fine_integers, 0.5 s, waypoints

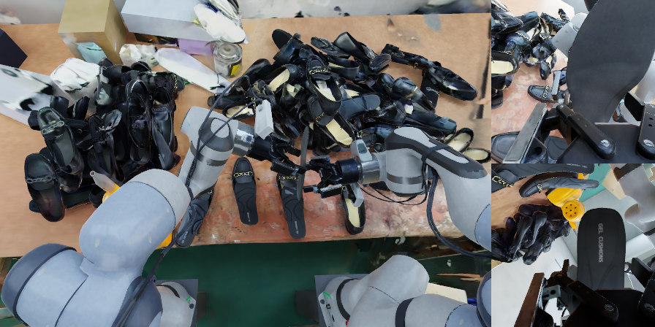R 340 -131 292, -9 99 -14, -89 -1 45, 88. L 370 -128 351, -22 -91 -36, -88 3 48, 77. Camera 51 53 1123, 38 -2 -92, -3 -100 1
34030,-13066,29220,-11086,16543,15089,8800,37045,-12839,35094,15857,-11732,5254,7749

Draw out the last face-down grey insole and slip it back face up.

34088,-12644,29389,-11004,16807,15080,4533,37046,-12839,35095,15853,-11732,5250,3722
